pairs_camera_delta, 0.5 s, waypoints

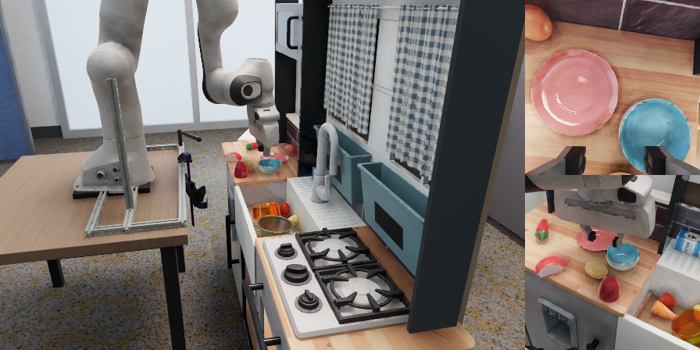R 4 -79 1323, 6 93 35, 31 32 -90, 46. Camera 494, -1 -92 -39

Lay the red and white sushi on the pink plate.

position x=-102 y=-35 z=+44 rotation rx=+1.2 ry=+37.3 rz=+13.3 grip=+3
